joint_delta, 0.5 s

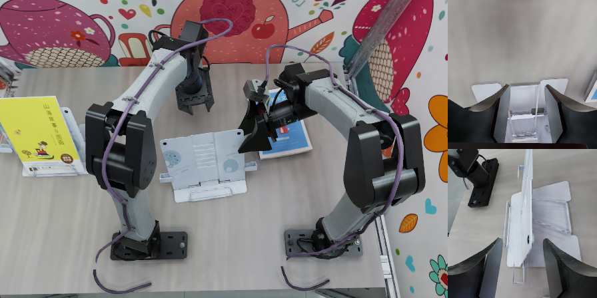R joints 13 103 69 -62 -75 -73, 244 -14 148, -25 93 -25, 91 14 -39, 49. L joints -17 113 93 -59 1 -26, 366 96 98, 18 -8 -98, 13 -99 10, 43. Camera -23 28 810, 35 0 -94, -2 -100 -1

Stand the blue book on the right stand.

R348605630326623525501 L509490370707766496457
